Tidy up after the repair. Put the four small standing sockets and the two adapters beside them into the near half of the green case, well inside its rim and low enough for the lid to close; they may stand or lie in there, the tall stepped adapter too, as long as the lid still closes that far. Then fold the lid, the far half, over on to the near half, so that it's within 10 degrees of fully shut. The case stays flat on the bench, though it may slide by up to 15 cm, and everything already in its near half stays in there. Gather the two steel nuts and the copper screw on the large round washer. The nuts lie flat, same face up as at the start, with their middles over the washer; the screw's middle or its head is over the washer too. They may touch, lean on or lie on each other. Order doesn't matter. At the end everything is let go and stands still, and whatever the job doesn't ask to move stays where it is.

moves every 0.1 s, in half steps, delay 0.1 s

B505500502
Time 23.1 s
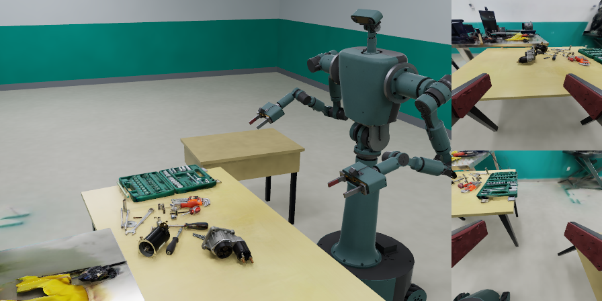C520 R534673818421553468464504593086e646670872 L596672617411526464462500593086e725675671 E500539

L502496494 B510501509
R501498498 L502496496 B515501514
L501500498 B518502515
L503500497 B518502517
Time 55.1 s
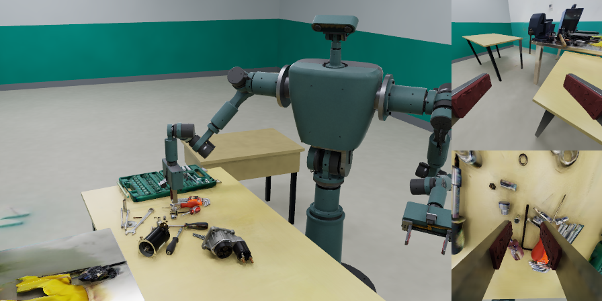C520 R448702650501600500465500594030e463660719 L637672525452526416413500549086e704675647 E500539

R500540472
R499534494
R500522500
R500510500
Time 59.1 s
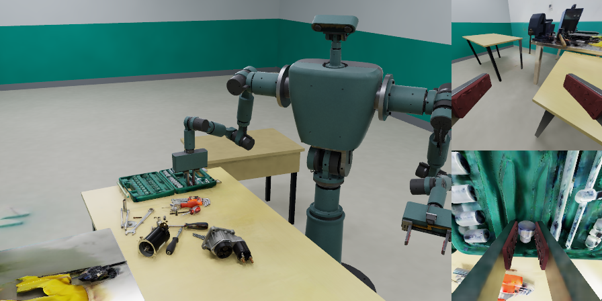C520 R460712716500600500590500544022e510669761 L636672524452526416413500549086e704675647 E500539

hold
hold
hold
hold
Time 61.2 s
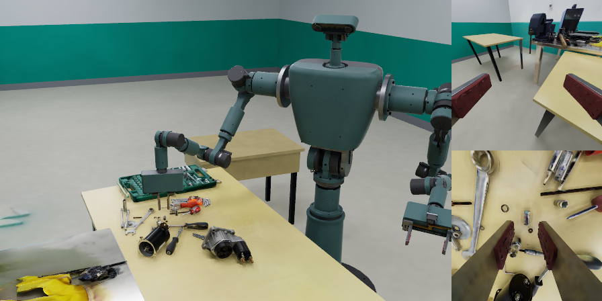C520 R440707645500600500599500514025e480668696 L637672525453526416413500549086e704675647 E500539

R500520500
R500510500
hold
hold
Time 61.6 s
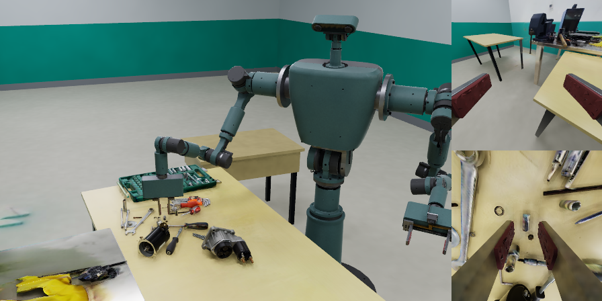C520 R440710645500600500599500513025e481669697 L637672525453526416413500549086e705675647 E500539

hold
R500512500
R501526497498498501500
R499526498
R500520500
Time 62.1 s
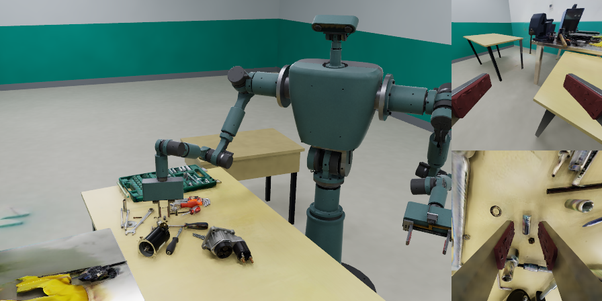C520 R440714645500600499599500514025e482669698 L637672525453526416413500549086e705675647 E500539

R500510500500500500475
R500502500500500500475
R500500500500500500490
R500500500500500500492
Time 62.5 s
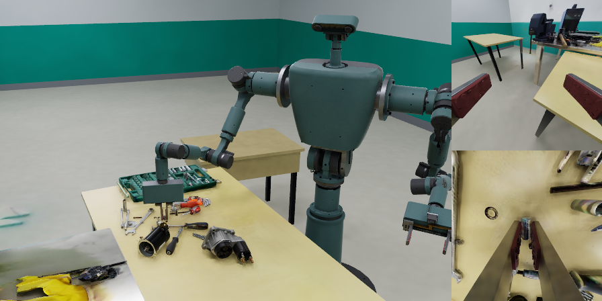C520 R440715645500600499599500514009e482670698 L637672525453526416413500549086e705675647 E500539

R500500500500500500492
R500500500500500500492
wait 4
R500482500
R500464500
R502436524501474502492
R505410545500448500492
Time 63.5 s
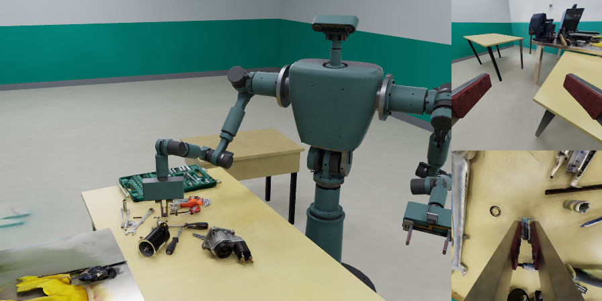C520 R441708647500600499597500523009e481669701 L637672525453526416413500549086e705675647 E500539

R506444586500438500492
R507482620501434502492
R510496634503434501492
R511498631500432500492
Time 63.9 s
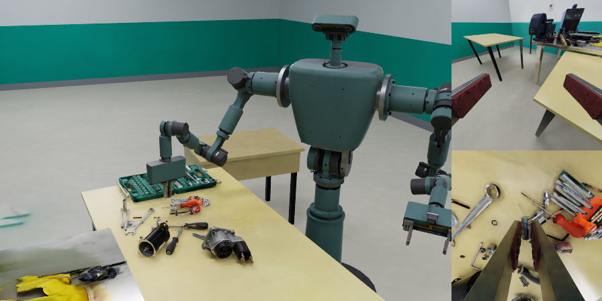C520 R442700669499600499573501568009e477669718 L637672525453526416413500549086e705675647 E500539

R511500631500434500492e513492635
R509500632502434499492e520482635
R511500631502434499492
R512500633501434502492
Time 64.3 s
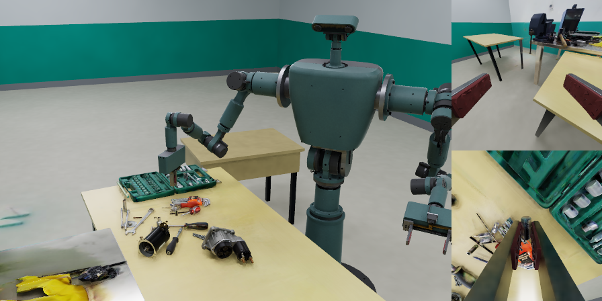C520 R444700697501600499528500596009e481665748 L637672525453526416413500549086e705675647 E500539

R512500633501434502492
R511500636503434501492
R511516624502436499492
R512532612502440499492
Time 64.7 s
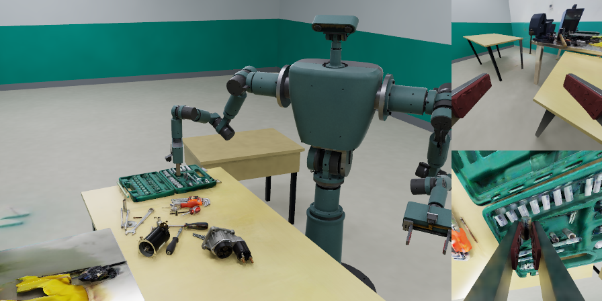C520 R446701725499600499475501597009e491654775 L637672525453526416413500549086e704675647 E500539

R509546566502466499492
R504554520502490499492
R502538503
R500522500e497484511
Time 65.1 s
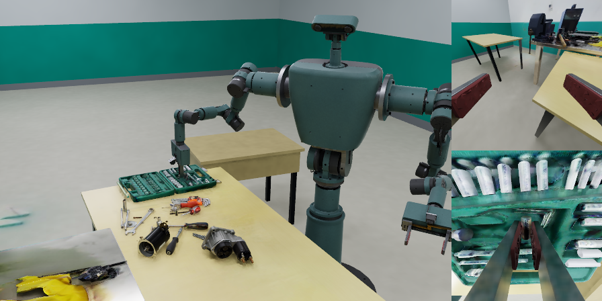C520 R448710735500600500461500592009e500648784 L636672524452526416413500549086e704675647 E500539

R500510500500500500514e491476517
R501502502500498500507
hold
hold
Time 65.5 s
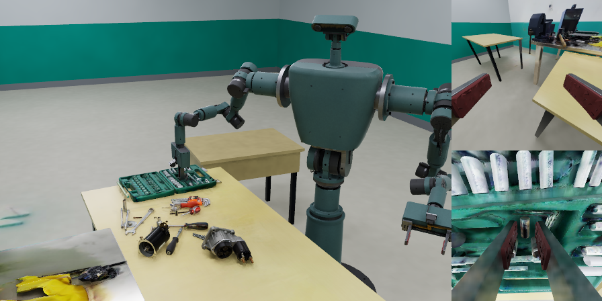C520 R447712735500600500461500592017e500646786 L636672524452526416413500549086e704675647 E500539

hold
hold
R500482500
R500464500
R501452461500518500500
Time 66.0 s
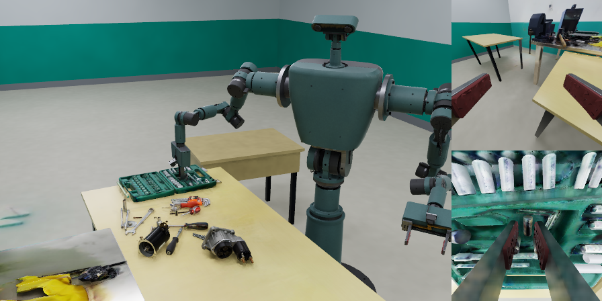C520 R447708734500600499460500592017e497647784 L636672524452526416413500549086e704675647 E500539

R501444424500534500500
R500466394498538501507
R499492376498540501507
R500498369500542500500
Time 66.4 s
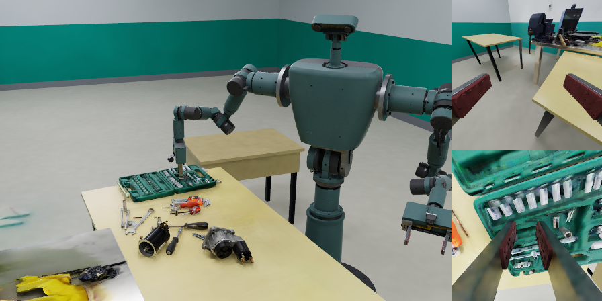C520 R449701714501600499490501599023e486653771 L636672524452526416413500550086e704675647 E500539

R500498369500542500500
R501498367499540503500
R502498368498542501500
R502498368498542501500
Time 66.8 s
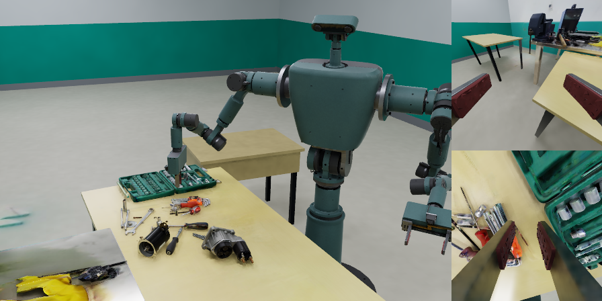C520 R449701689500600500519500598023e476663748 L636672524452526416413500549086e704675647 E500539

R502498366498542501500
R505500374500540500500
R505502378500538500500
R503520423498524501500
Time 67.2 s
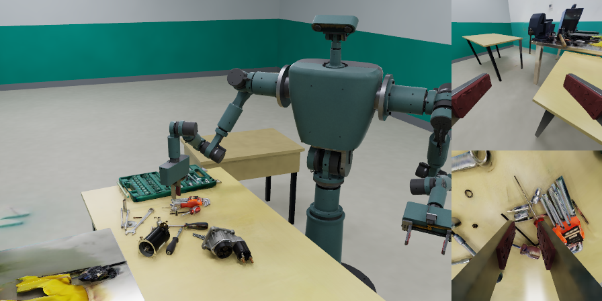C520 R450702659500600500553500585023e475668719 L637672524452526416413500549086e704675647 E500539

R503536464497508499500
R500532488
R501520497
R500510500
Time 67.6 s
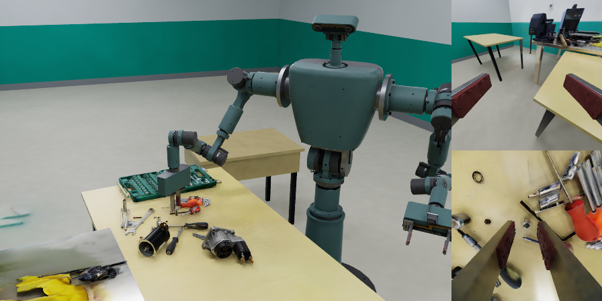C520 R450707653500600499556500583023e476669712 L637672525453526416413500549086e705675647 E500539

hold
hold
hold
R501512502
R501524502
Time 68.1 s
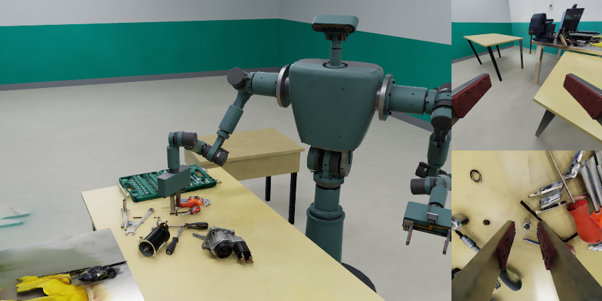C520 R450709653500600499556501583023e477669713 L637672525453526416413500549086e705675647 E500539

R501522502
R501518502
R500510500501500502477
R500502500501500502477
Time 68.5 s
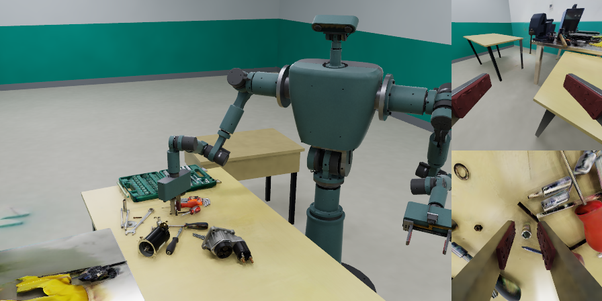C520 R450713653500600500556500583010e478670714 L637672525453526416413500549086e705675647 E500539

R500500500500500500491
R501500502500500500492
R501500502500500500492
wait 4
R500484500
R500466500
R499444528500480500492
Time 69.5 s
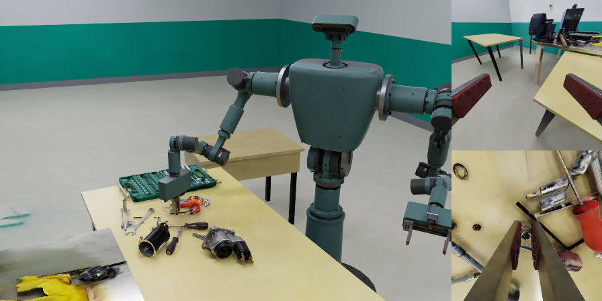C520 R451710653499600500556500583009e477669716 L637672525453526416413500549086e705675647 E500539

R502428556500458500492
R500456591500448500492
R500488619500444500492
R500498628503444501492
